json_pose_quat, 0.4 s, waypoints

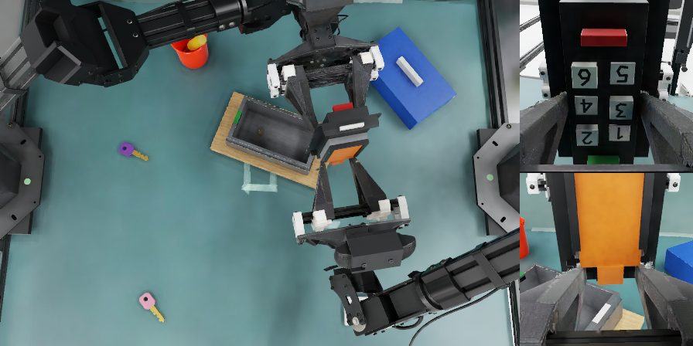R -3 -112 149, 99 16 -4, 16 -99 1, 34. L 39 -104 198, -98 -19 3, -19 98 2, 48. Camera -149 -7 769, 21 1 -98, 0 -100 -1
{"right": {"position": [-0.003, -0.112, 0.149], "rotation": [0.052, -0.718, -0.059, -0.691], "gripper": 0.034}, "left": {"position": [0.039, -0.104, 0.198], "rotation": [0.714, 0.075, -0.694, 0.062], "gripper": 0.048}}

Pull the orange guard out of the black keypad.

{"right": {"position": [-0.004, -0.111, 0.149], "rotation": [0.051, -0.719, -0.060, -0.691], "gripper": 0.000}, "left": {"gripper": 0.004}}
